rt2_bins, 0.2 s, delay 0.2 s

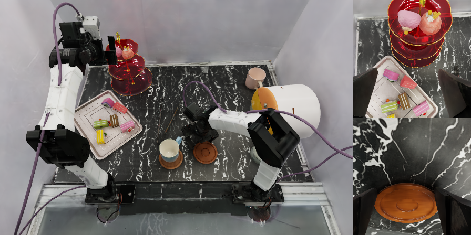R 226 -87 17, 16 7 -98, 40 -92 -1, 87. L 471 312 327, 85 -4 -53, -4 -100 1, 94. Camera -125 9 848, 51 2 -86, 0 -100 -2

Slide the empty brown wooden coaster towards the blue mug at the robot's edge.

0 128 128 128 128 128 128 23 128 128 128 128 128 128 0
